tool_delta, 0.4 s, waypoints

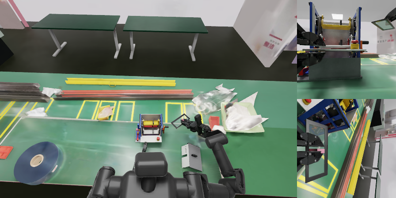R 307 1047 634, -54 49 68, 80 4 60, 12. L -13 1207 490, 25 2 97, 0 100 -2, 18. Camera 1324, 1 77 64, 100 -1 0

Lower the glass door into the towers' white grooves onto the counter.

R587395513537494460488 L500500500500500500501
